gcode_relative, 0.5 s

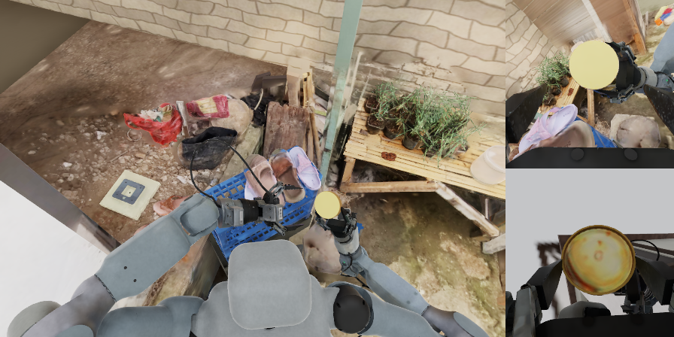R 256 -213 420, 30 41 86, 46 73 -50, 79. L 250 -132 455, 13 -94 -32, -84 7 -54, 100. Camera -101 23 1217, 54 -3 -84, -10 -99 -3

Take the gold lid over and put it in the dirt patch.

T1 G91 G1 X-0.2 Y0.9 Z0.6 A0.4 B-0.2 C0.7 S37.5
T2 G91 G1 X-1.3 Y-3.9 Z-2.8 A-0.3 B0.2 C-0.1 S100.3
